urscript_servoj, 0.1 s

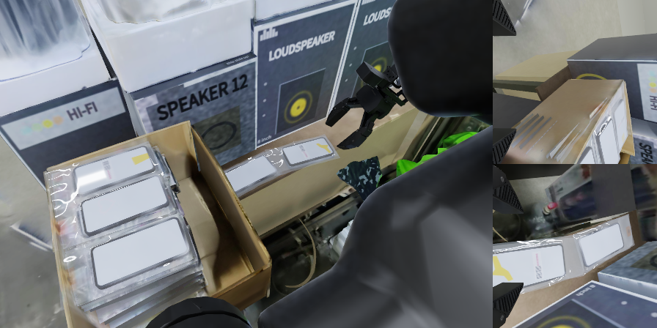R joints -2 -47 6 -92 -2 17 70, 441 -301 116, 20 58 -79, 95 -32 0, 87. L joints 30 27 65 -103 9 22 -86, 265 548 254, 71 -42 -57, -49 -87 4, 108. Camera 15 210 778, 55 -29 -78, -50 -87 -2
servoj([-0.0270, -0.8259, 0.1015, -1.6032, -0.0277, 0.2912, 1.2294]) # right
rq_move(50) # right
servoj([0.5159, 0.4648, 1.1270, -1.7905, 0.1512, 0.3842, -1.5046]) # left
rq_move(0) # left

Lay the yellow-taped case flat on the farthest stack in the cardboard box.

servoj([-0.2722, -0.7484, 0.2853, -1.2701, 0.0660, 0.0757, 1.2911]) # right
rq_move(49) # right
